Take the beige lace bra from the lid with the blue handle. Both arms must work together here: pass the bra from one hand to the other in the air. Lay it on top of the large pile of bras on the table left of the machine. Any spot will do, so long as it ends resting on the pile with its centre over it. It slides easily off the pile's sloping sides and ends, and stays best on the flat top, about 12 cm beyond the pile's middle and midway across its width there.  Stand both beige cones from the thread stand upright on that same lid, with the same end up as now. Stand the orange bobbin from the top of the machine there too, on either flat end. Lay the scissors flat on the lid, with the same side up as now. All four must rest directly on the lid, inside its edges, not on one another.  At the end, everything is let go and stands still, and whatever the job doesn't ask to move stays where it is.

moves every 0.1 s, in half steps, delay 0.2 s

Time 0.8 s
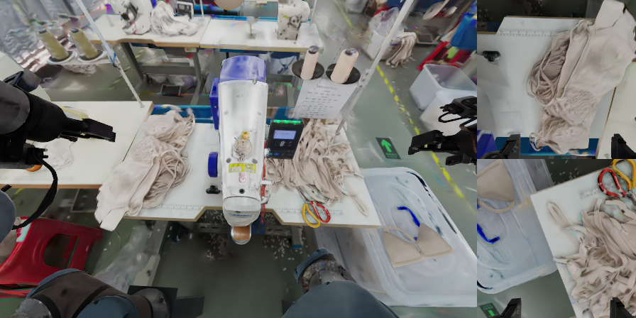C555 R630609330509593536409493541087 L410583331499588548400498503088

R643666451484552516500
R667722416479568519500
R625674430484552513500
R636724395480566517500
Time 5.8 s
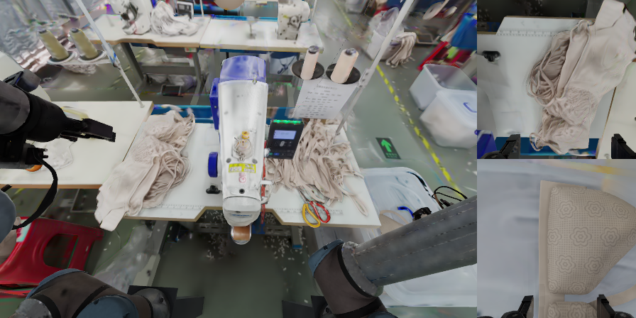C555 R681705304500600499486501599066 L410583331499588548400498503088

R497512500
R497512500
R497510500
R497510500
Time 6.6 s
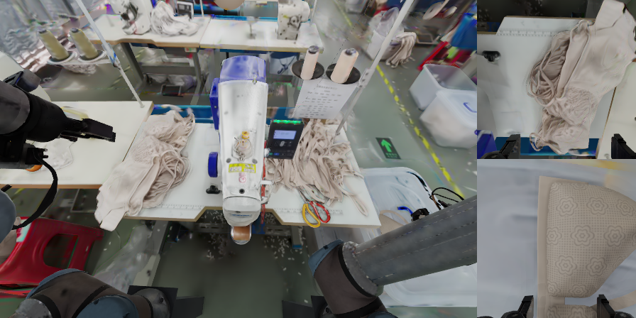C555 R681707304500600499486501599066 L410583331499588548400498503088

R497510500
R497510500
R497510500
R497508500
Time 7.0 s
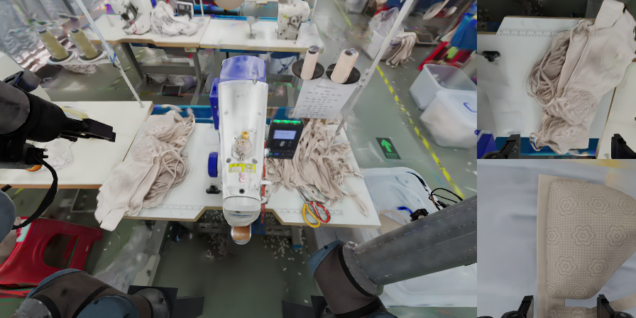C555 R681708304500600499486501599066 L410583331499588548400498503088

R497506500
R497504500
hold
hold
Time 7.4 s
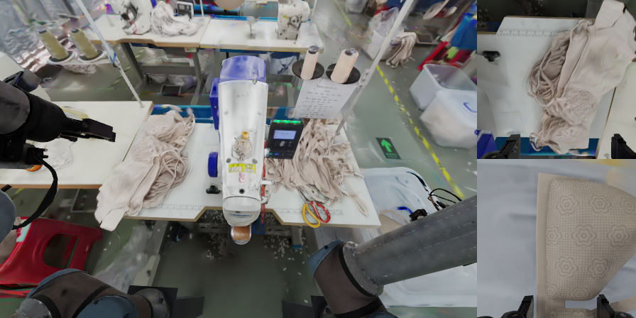C555 R681709304500600499486501599066 L410583331499588548400498503088

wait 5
R500500500
R498502499
R498504499
R498506499
R498506499
R498504499
R501504498
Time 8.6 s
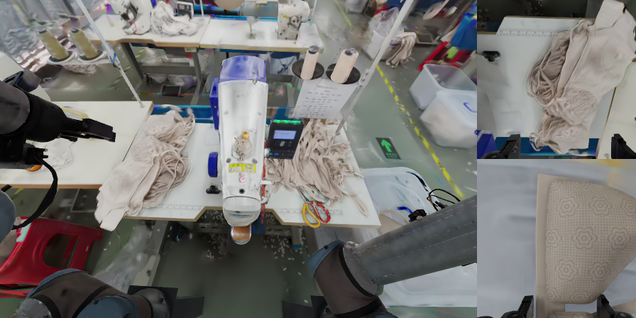C555 R680710304500600499486501599066 L410583331499588548400498503088

R501502498
hold
hold
hold
R500500500
hold
hold
hold
hold
R500502500
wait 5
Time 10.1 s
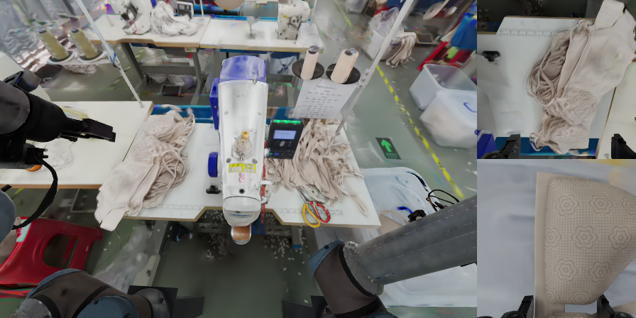C555 R680711304500600499486501599066 L410583331499588548400498503088

hold
R500502500
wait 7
R500498500
R500498500500502500460
R500500500500502500460
R500500500500502500460
hold
R496496499500500500460
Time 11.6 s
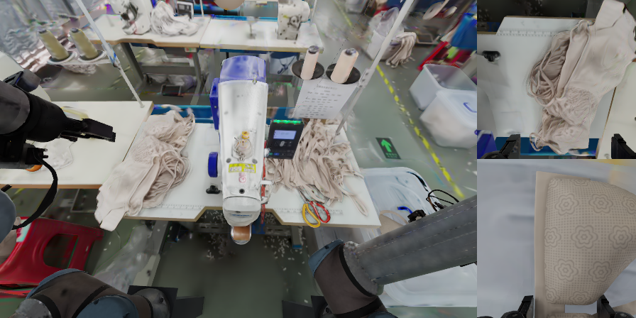C555 R680710304501600499487501599060 L410583331499588548400498503088

R494490498500500500460
R496490499500500500460
R498490499
R500492500
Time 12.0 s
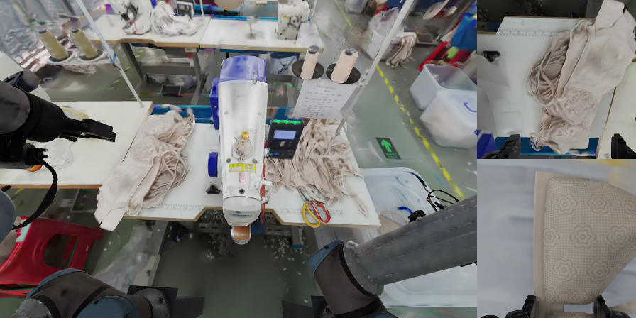C555 R680710304500600499487501599060 L410583331499588548400498503088

R500494500
R500496500
R502496501
hold
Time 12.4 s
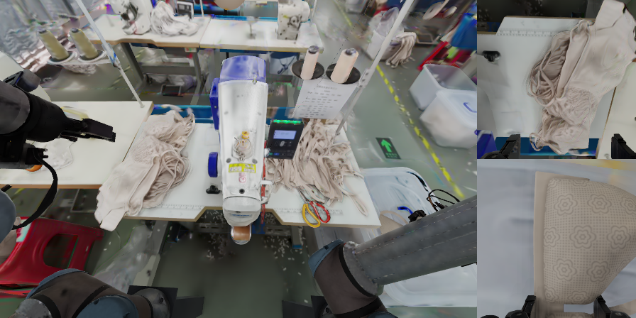C555 R680709304500600499487501599060 L410583331499588548400498503088

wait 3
L509498505501500496500
L534494518503498487500
L576484538506494471500
L624474560509492452500
L674458576510490432500
L719442585508492416500
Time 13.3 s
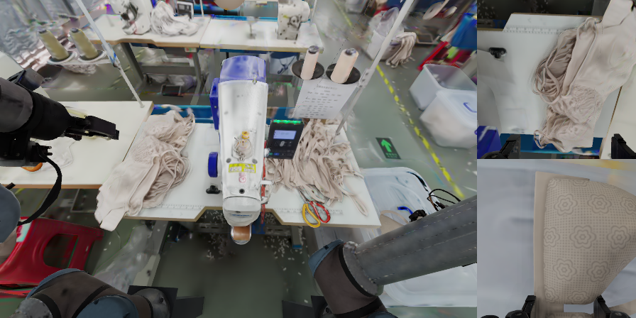C555 R680709304500600499487501599060 L417582335508586550400508501088

L754424584504494402500
L705436561502498420500
L718424548496502415500
L730414532488506412500
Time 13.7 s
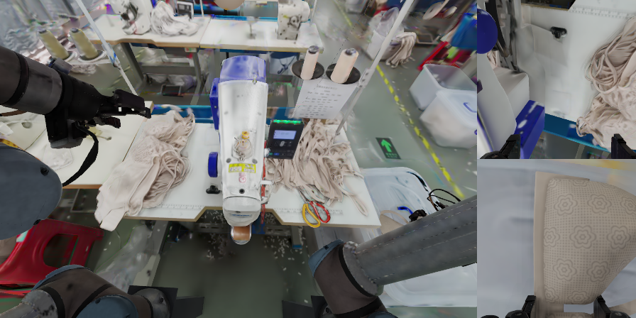C555 R680709304500600499487501599060 L444574345536577553410543498088

L748402516482512404500
L696420506484512423500
L693416488478516424500
L684416472475522427500
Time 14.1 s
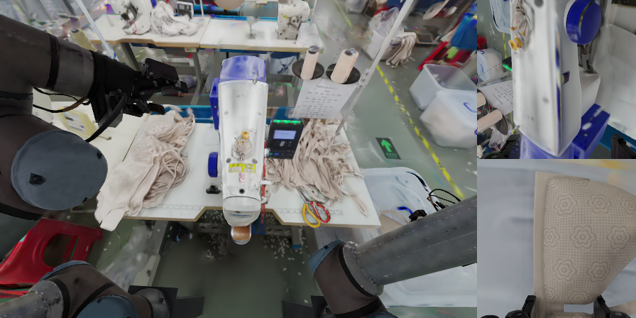C555 R680709304500600499487501599060 L469565348560563549428570498088

L680416458471526429500
L664420448470528436500
L636434447474526447500
L598450455480522462500
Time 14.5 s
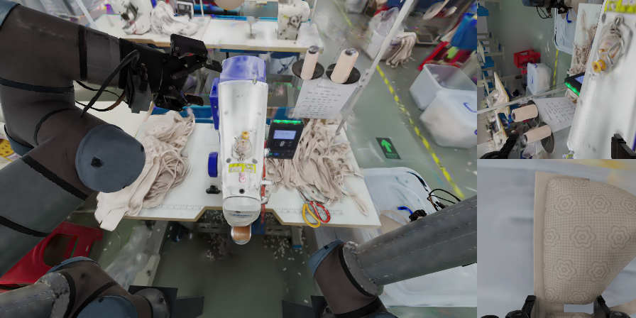C555 R680709304500600499487501599060 L490556345581546537452588495088

L563468469487514476500
L535482480492510485500
L519490490496504492500
L510494495
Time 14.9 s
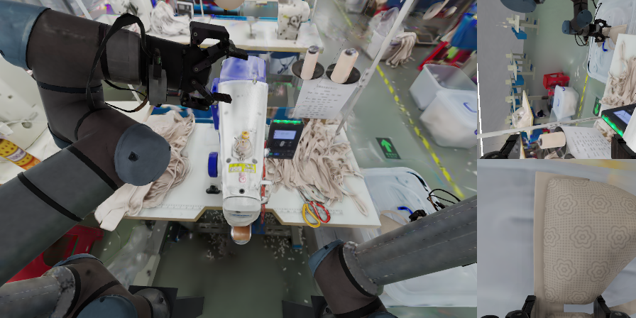C555 R680709304500600499487501599060 L502550340590535526466594491088

L505496497
hold
hold
hold
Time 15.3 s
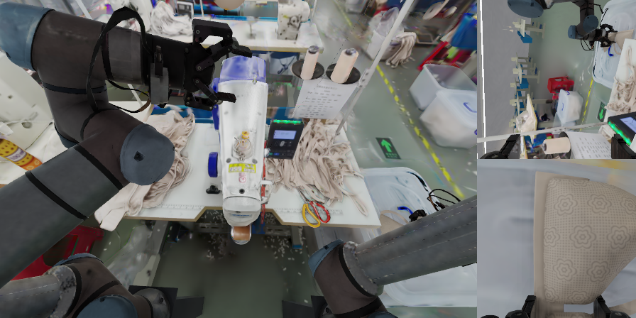C555 R680709304500600499487501599060 L503549340590534526467594491088

hold
R498456480
R498412462
R498370446
R497342435
R491328433
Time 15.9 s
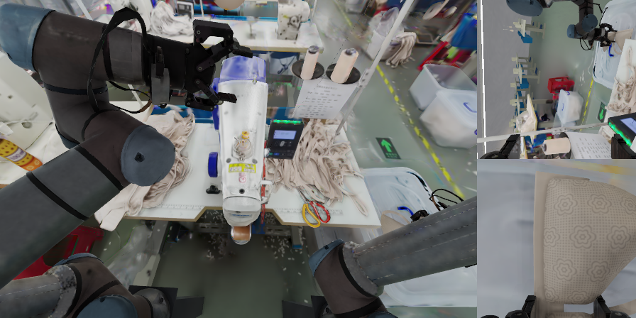C555 R680703301500600499487501599060 L503549340590534526467594491088

R491366448
R486362449
R468360460500498503490
R452346464
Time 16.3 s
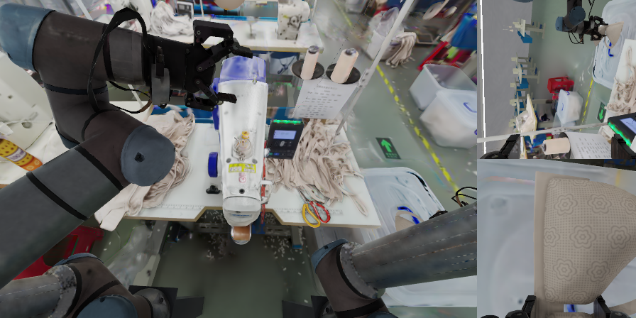C555 R679685294500600499487501599060 L503549340590534526467594491088

R425342481499498507490
R405342495499496507490
R421380501499498507490
R405392517499496507490
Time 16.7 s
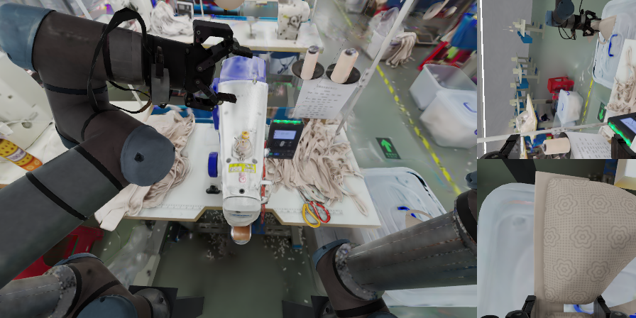C555 R672667290498600498486501599060 L503549339590534526467594491088

R393398528498496509490
R376396539499496510490
R362392546498496512490
R391416536498496509490
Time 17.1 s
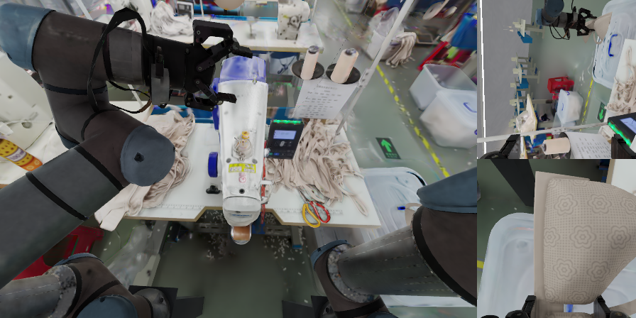C555 R660654293494600498484501599060 L503549340590534526467594491088

R385414537498496509490
R381412538498496509490
R369402544499496510490
R358396548498496512490
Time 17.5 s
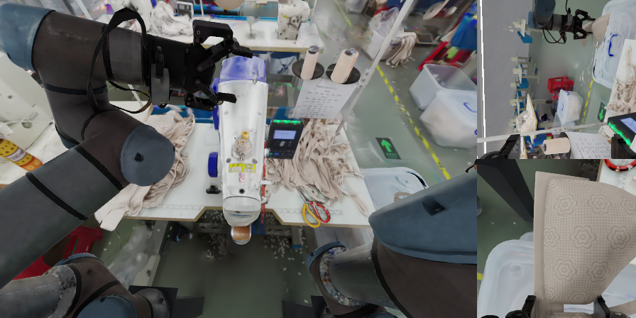C555 R646643297490599497483502598060 L503549340590534526467594491088

R390418538499496507490
R384416538498496509490
R380412540498496509490
R368404545499496510490
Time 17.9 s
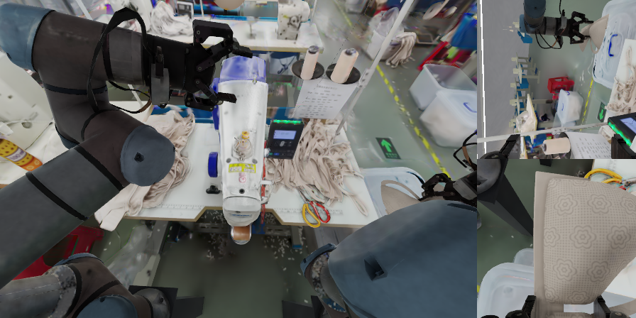C555 R630632303486599496481501598060 L503549339590534526467594491088

R357396549499496510490
R387418538499496507490
R384416538499496507490
R378414539499496507490
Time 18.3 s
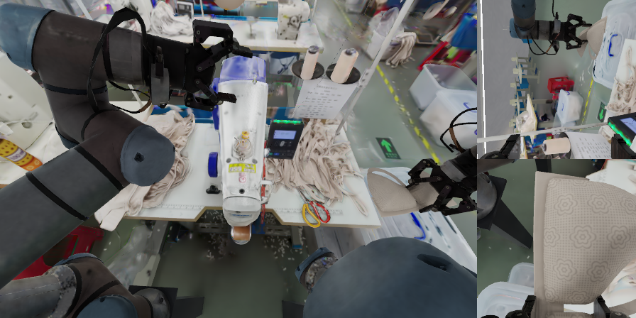C555 R615621308482598495479501598060 L503549339590534526467594491088

R366406544499498507490
R355398548499498507490
R385420537500498506490
R382418537500498506490
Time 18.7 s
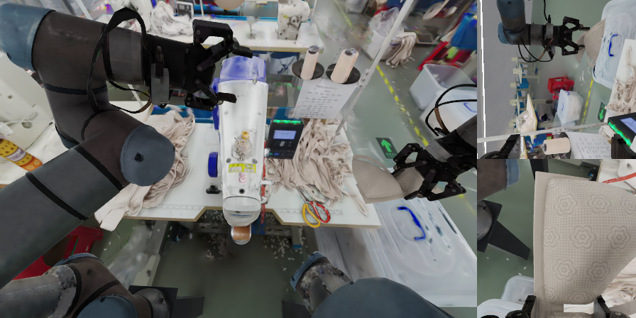C555 R598610314478597494478501597060 L503549339590534526467594491088

R378416539500498506490
R366408544499498507490
R355402548499496507490
R385422537498498506490
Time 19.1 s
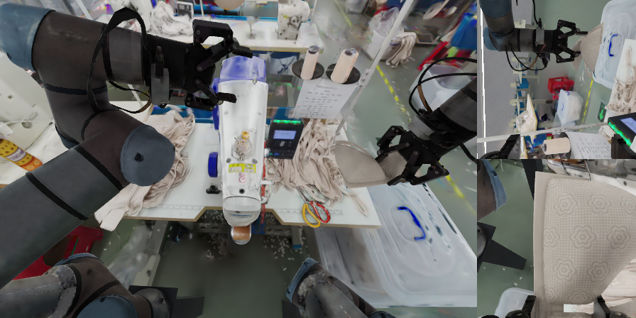C555 R583600319476597494477501597060 L503549339590534526467594491088

R381420538499498504490
R377418540499498504490
R363410544499498507490
R352402548499496507490
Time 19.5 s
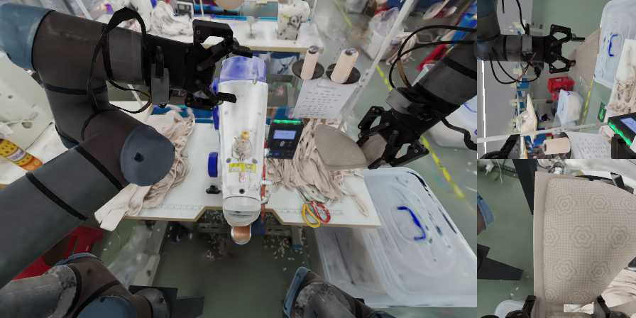C555 R570591323474596493476501597060 L503549339590534526467594491088

R384422538500498506490
R381420538499498504490
R377418540499498504490
R365410543498498506490
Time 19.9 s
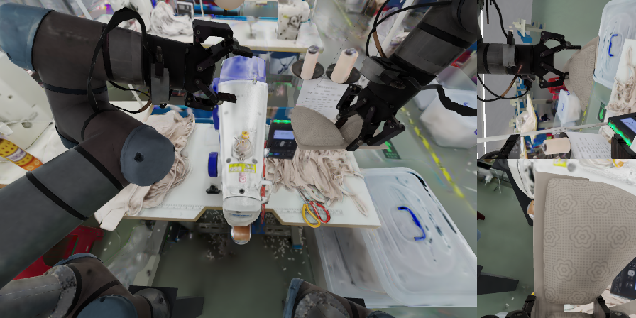C555 R555581328472596492475500597060 L503549339590534526467594491088

R352402548499498507490
R385422537500498506490
R381420538500498506490
R377418540499498507490
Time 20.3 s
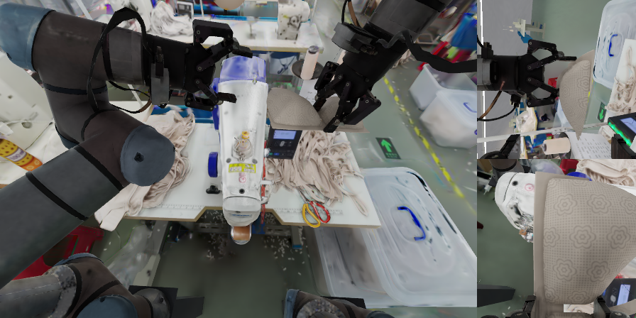C555 R537569334469595491474500597060 L503549339590534526467594491088

R403434531
R429452522
R458472512
R478486505
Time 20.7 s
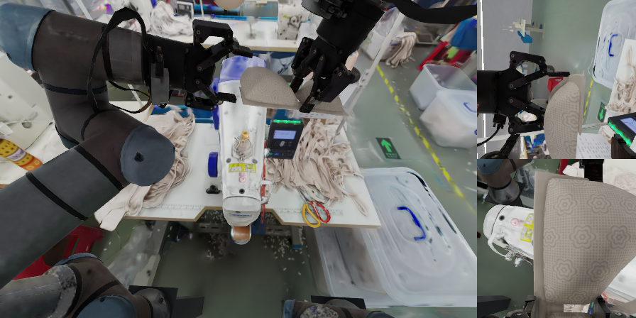C555 R525562338467594491473500596060 L503549339590534526467594491088

R489492501
R494496500
hold
hold
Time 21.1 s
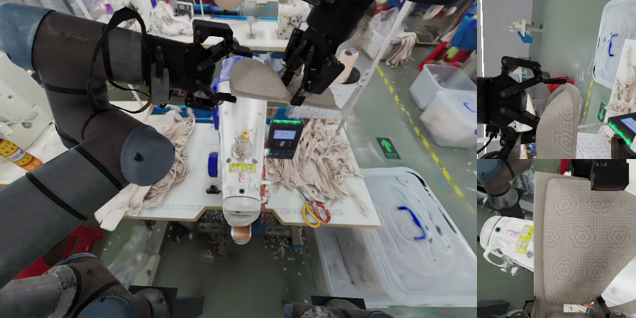C555 R523560339466594491473500596060 L503549340590534526467594491088

R504502498
R504502498
R504502498
R504502498
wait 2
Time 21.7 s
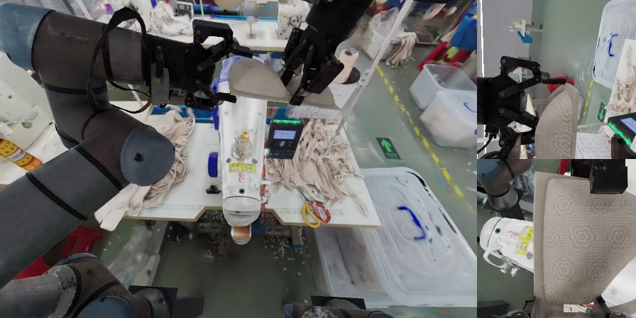C555 R523560339467594491473500596060 L503549340590534526467594491088

hold
hold
hold
L502492501500500500462
L504484501500502500462
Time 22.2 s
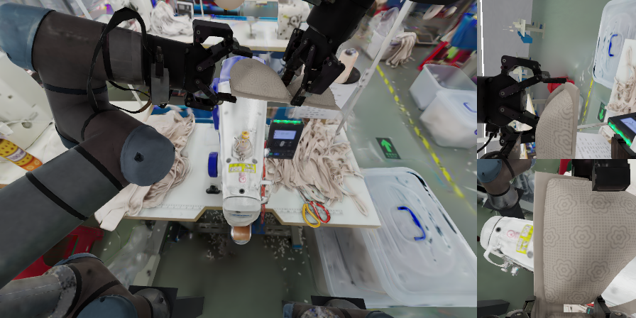C555 R523560339467594491473500596060 L503549340590534526467594491088

L504484501500500500460
L504488501
L503492500500500500460
L503496500500500500460
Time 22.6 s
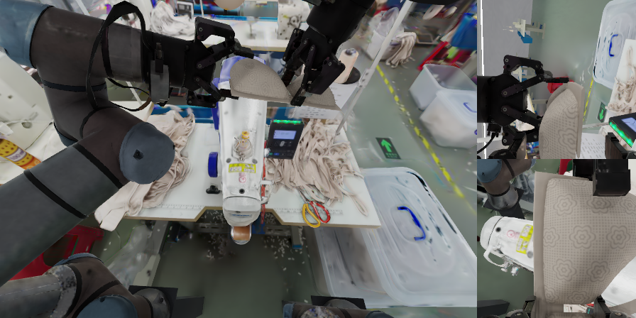C555 R523560339467594491473500596060 L503548340590534526467594491063

L501498498500500500460
L501498498500500500460
L501498498500500500460
L500500500500500500470
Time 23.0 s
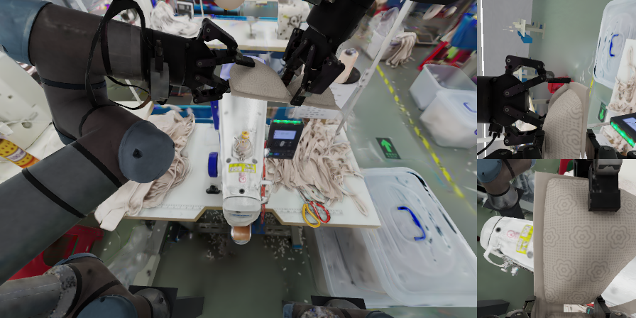C555 R523560339467594491473500596060 L503547340590534526467594491026

L500500500500502500478
L500500500500502500478
L500500500500502500478
hold
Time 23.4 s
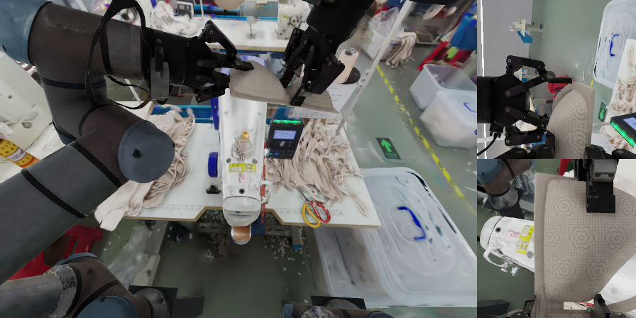C555 R523560339467594491473500596060 L503547340590534526467594491022

hold
hold
hold
hold
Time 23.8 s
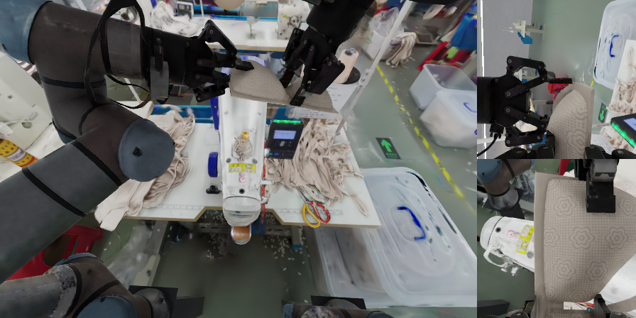C555 R523560339467594491473500596060 L504547340591534525467594491022

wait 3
R499500502500500500518
R500500500500500500518
R500500500500500500518
R500500500500500500518
R500500500501500498517
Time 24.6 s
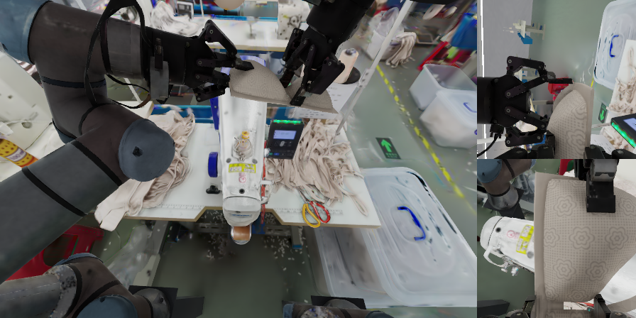C555 R523560339467594491473500596068 L504547340591534525467594491022

hold
hold
hold
hold
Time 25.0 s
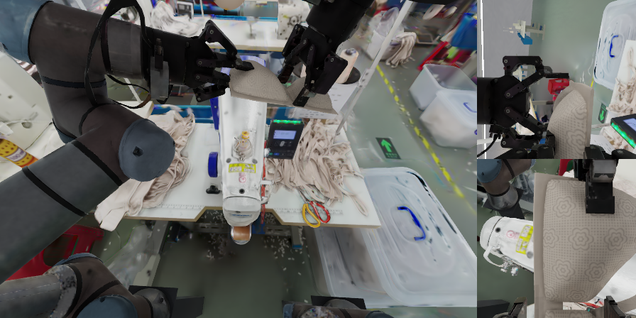C555 R523560339467594491473500596078 L504547340591534525467594491022

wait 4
R519458505
R541414511
R571384521
R597368527
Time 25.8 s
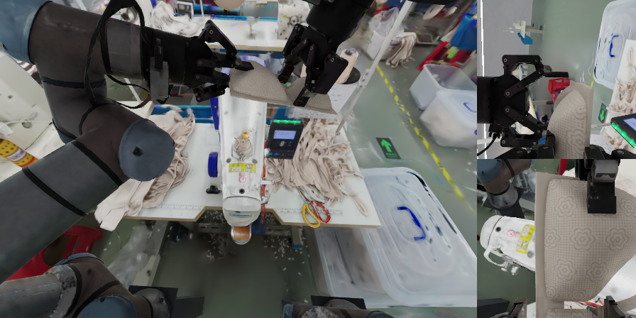C555 R525556339467594491473500596078 L503547340591534525467594491022

R583398523
R562430516
R536462510
R519482505
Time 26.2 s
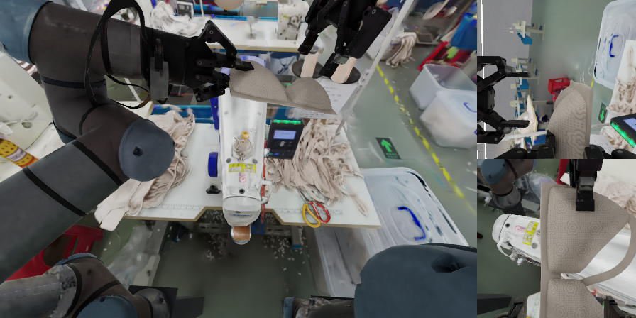C555 R535543342467594491473500596078 L503547340591534525467594491022

R510492503
R506496502
hold
hold
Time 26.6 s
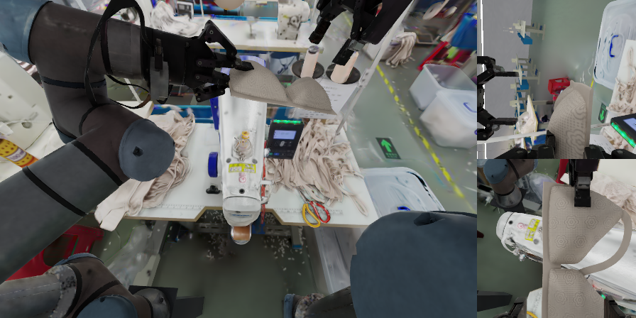C555 R537541342467594491473500596078 L503547340591534525467594491022

hold
hold
L468478513502484494490
L438456527506470490490
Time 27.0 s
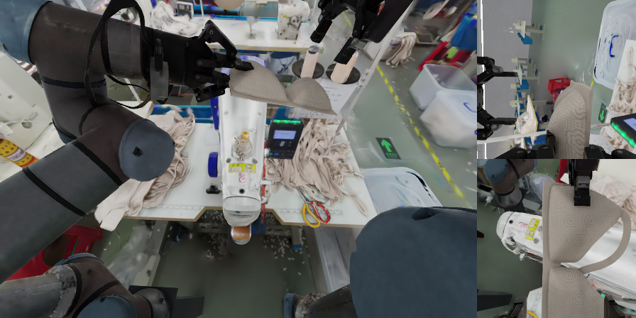C555 R537541342467594491473500596078 L503547340590534527468594491022

L408436538510458485490
L388420546514448480490
L377414550515444479490
L370410552514442478490
L367408552515442476490
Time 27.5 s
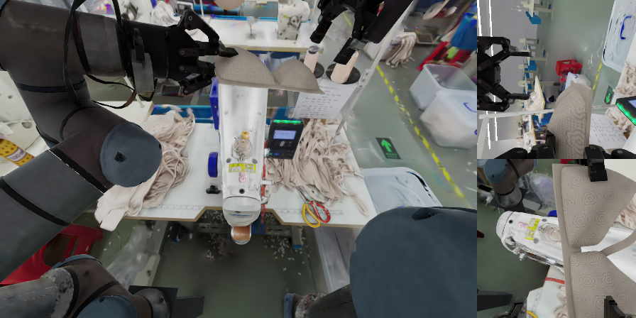C555 R537542342467594491473500596078 L493540345586527543475596490022

L367406552515442476490
L367406552515440476490
L367406552515440476490
L397428539511454483490
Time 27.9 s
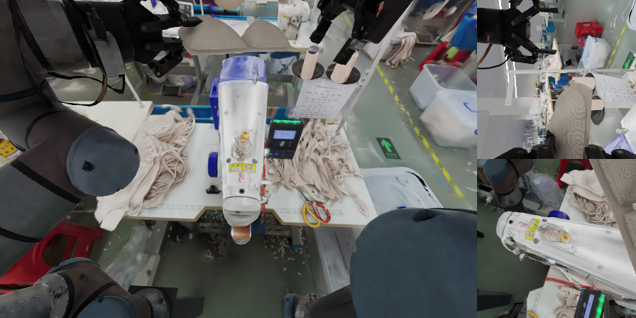C555 R537541342467594491473500596078 L477529351575516564486599491022

L428450526507468488490
L457468514505482494490
L478482505504492495490
L489490501
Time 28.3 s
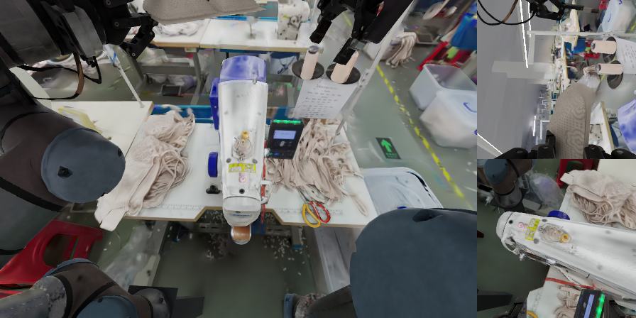C555 R537541342467594491473500596078 L466521356563509577494600493022

L493492499
L496496499
hold
hold
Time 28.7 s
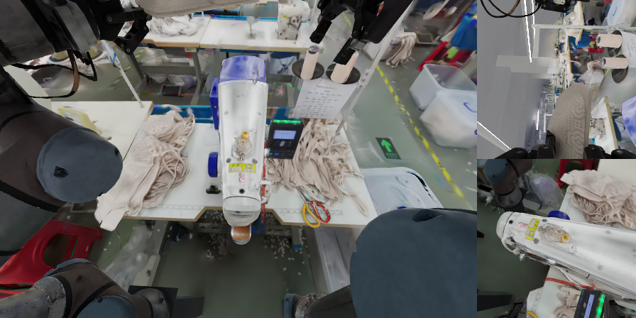C555 R537541342467594491473500596078 L464520356562507578496600494022

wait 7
L500504506
L500516521498496499490
L498538543498492499490
L493564570497488497490
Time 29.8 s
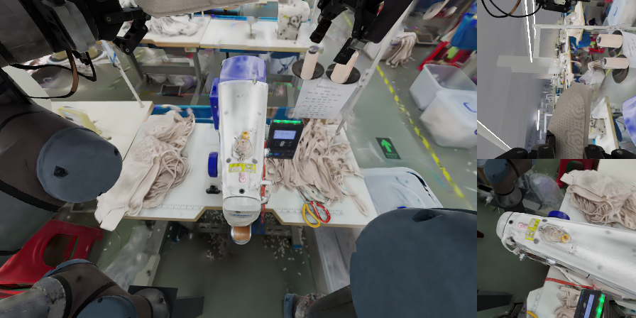C555 R537541342467594491473500596078 L464520357562507578496600494022

L486594598495482496490
L475624620494478495490
L463654637494474492490
L448682645492470491490
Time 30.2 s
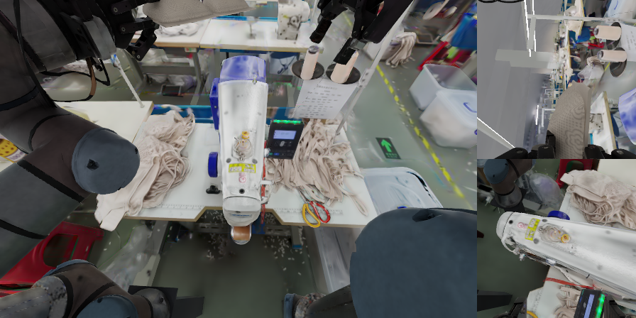C555 R537541342467594491473500596078 L463531368557508582498600492022

L431708643493466489490
L441666607494472492490
L427682598495470490490
L412698588493468489490
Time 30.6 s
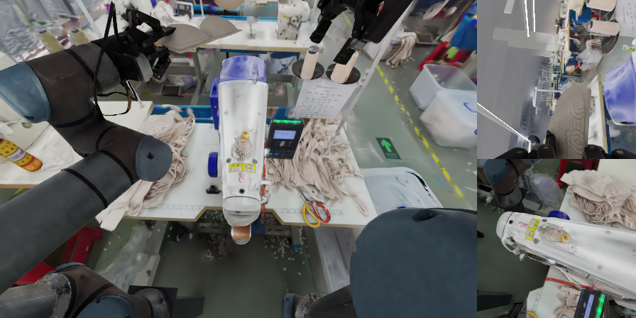C555 R537541342467594491473500596078 L457551383548508588502599490021

L391724583493464489490
L409682562495472490490
L395692547495470490490
L382700531496468489490
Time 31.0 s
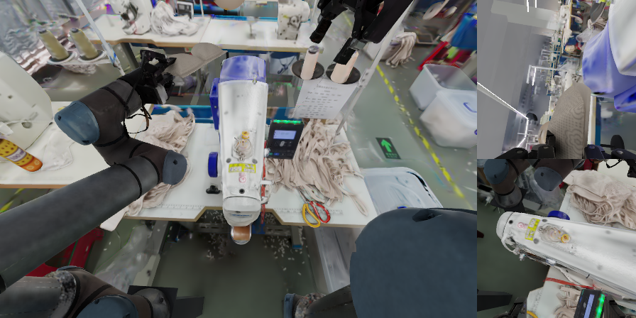C555 R537541342467594491473500596078 L446577394535509593508599487021

L364716516495464488490
L388670505496470489490
L381670489496470489490
L377666472496470489490
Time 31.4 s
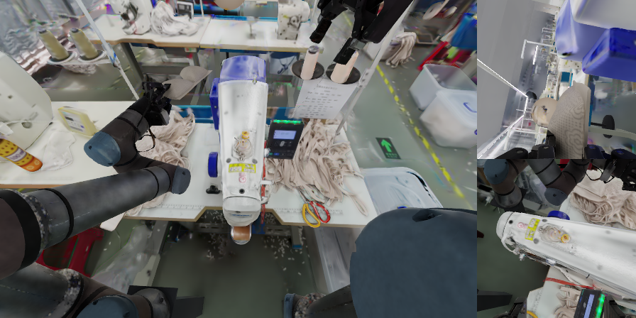C555 R537541342467594491473500596078 L433598397524510597513598487021

L369670457496468489490
L363666445496466489490
L368652436499468489490
L381632431498470490490
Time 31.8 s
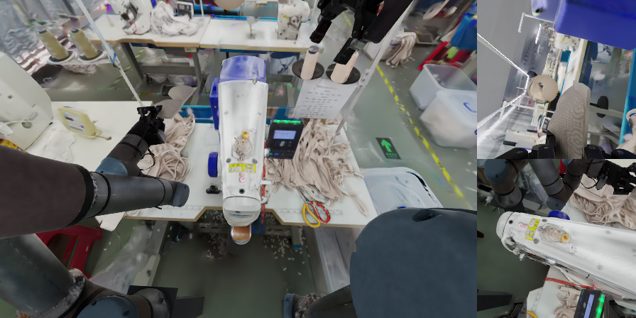C555 R537541342467594491473500596078 L419618394512510599519597487021

L396608434499476492490
L417582443501480493490
L440558457500486494490
L462536471500490497490
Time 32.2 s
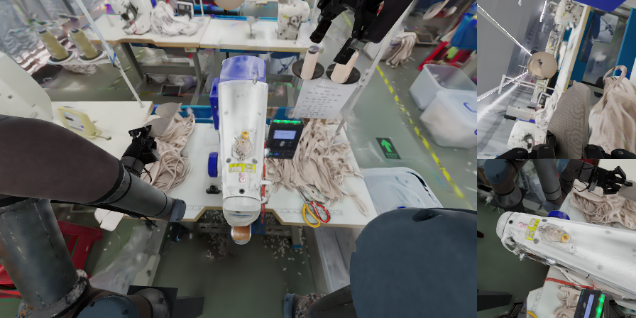C555 R537541342467594491473500596078 L405634386501511599524596489021

L477520483500494497490
L486510491
L493504496
L496502499
